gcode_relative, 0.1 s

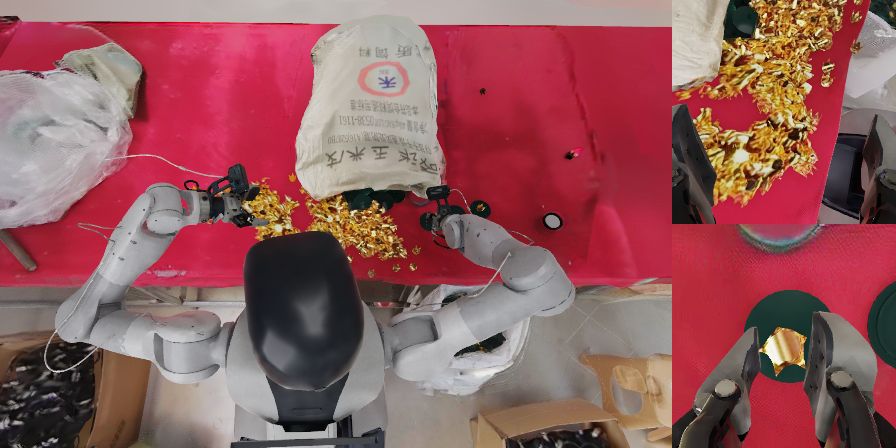R 449 -413 60, 60 10 -80, 17 -99 1, 27. L 355 129 321, 24 -85 -48, -94 -32 11, 94. Camera -46 -49 1168, 38 -2 -92, -1 -100 2

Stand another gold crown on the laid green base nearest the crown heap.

T1 G91 G1 X-0.3 Y-1.1 Z-1.3 A0.0 B0.0 C0.0 S0.0
T2 G91 G1 X0.0 Y0.0 Z0.0 A0.0 B0.0 C0.0 S94.7
